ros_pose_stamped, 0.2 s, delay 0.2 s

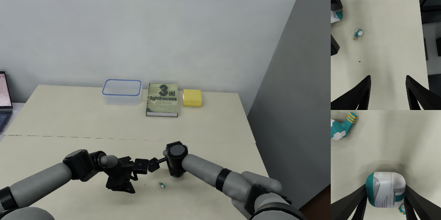R 488 -88 23, 4 -14 -99, 97 23 1, 45. L 368 73 127, -5 -48 -87, -99 11 0, 44. Camera -16 -10 849, 72 -3 -69, -1 -100 3
right_pose: {position: {x: 0.4876, y: -0.0884, z: 0.0225}, orientation: {x: 0.620, y: 0.781, z: -0.042, w: 0.058}}
right_gripper: {position: 0.0452}
left_pose: {position: {x: 0.3680, y: 0.0725, z: 0.1275}, orientation: {x: 0.644, y: -0.723, z: 0.168, w: 0.186}}
left_gripper: {position: 0.0440}

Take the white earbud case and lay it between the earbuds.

right_pose: {position: {x: 0.4876, y: -0.0835, z: 0.0199}, orientation: {x: 0.617, y: 0.784, z: -0.039, w: 0.057}}
right_gripper: {position: 0.0604}
left_pose: {position: {x: 0.3706, y: 0.0736, z: 0.1289}, orientation: {x: 0.643, y: -0.723, z: 0.171, w: 0.188}}
left_gripper: {position: 0.0451}
